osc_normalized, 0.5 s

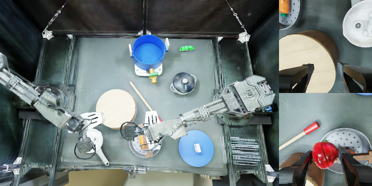R -135 -51 111, 14 -3 -99, -99 -9 -13, 51. L -112 203 151, 7 -26 -96, -25 93 -27, 38. Camera -211 12 924, 29 1 -96, 2 -100 0

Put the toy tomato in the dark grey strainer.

[-0.045, 0.020, -0.017, 0.004, -0.001, 0.007, 0.66, 0.000, 0.000, 0.000, 0.000, 0.000, 0.000, -0.22]
